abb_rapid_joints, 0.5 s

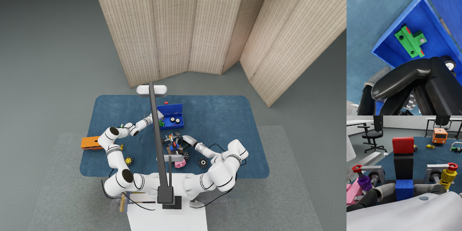R joints 38 -98 -4 -73 -93 57 35, 294 -40 84, -33 89 -32, 94 35 0, 29, tips -2 93 126, -16 119 151, -14 79 81, -30 80 71, -46 83 61. L joints -65 -87 -7 -64 79 23 8, 490 101 89, -17 -20 -96, 77 -64 0, 48, tips 2 84 131, 20 129 150, 18 80 81, 34 81 71, 54 79 71. Camera -100 -13 1288, 48 0 -88, -2 -100 -1
T_ROB_R: MoveAbsJ [37.9,-98.1,-3.6,-72.8,-92.9,56.7,34.7], vmax, fine, tool0;
T_ROB_R: g_MoveTo 29.3;
T_ROB_R: Set_thumb [-1.6,93.0,126.0];
T_ROB_R: Set_index [-16.1,119.0,151.3];
T_ROB_R: Set_middle [-13.9,79.3,80.9];
T_ROB_R: Set_ring [-30.3,79.7,70.7];
T_ROB_R: Set_little [-45.8,83.0,61.1];
T_ROB_L: MoveAbsJ [-65.2,-87.1,-7.0,-64.2,78.5,23.4,8.1], vmax, fine, tool0;
T_ROB_L: g_MoveTo 48.5;
T_ROB_L: Set_thumb [1.6,84.3,131.4];
T_ROB_L: Set_index [19.7,128.8,149.6];
T_ROB_L: Set_middle [17.9,79.8,81.4];
T_ROB_L: Set_ring [33.5,80.8,70.7];
T_ROB_L: Set_little [54.4,79.4,71.0];

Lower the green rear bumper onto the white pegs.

T_ROB_R: MoveAbsJ [38.0,-98.0,-3.7,-72.9,-92.8,56.3,34.5], vmax, fine, tool0;
T_ROB_R: g_MoveTo 0.0;
T_ROB_R: Set_index [-16.1,118.6,151.2];
T_ROB_R: Set_little [-45.9,82.9,61.1];
T_ROB_L: MoveAbsJ [-69.7,-95.6,1.2,-44.1,99.3,27.3,-22.7], vmax, fine, tool0;
T_ROB_L: g_MoveTo 53.8;
T_ROB_L: Set_thumb [1.4,85.1,130.6];
T_ROB_L: Set_index [19.7,128.4,149.5];
T_ROB_L: Set_ring [33.5,80.9,70.6];
T_ROB_L: Set_little [54.3,79.4,70.9];
